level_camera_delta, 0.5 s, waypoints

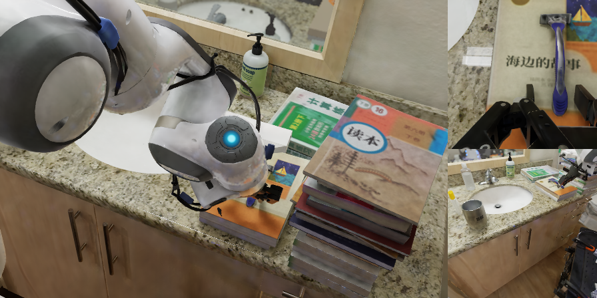R 112 745 666, 19 85 49, 93 -1 -35, 49. Camera 813, 6 68 73, 100 -8 0

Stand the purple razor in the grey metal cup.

R502500499500500500496
